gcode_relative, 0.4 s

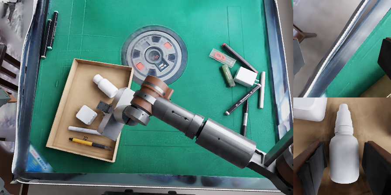R 462 131 24, 18 39 -90, 91 -42 0, 36. L 460 451 92, 26 1 -96, 63 -76 17, 72. Camera 337 -16 758, 24 4 -97, 3 -100 -3

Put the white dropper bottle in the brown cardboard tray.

T1 G91 G1 X-1.5 Y0.6 Z15.5 A0.0 B0.0 C0.0 S34.4
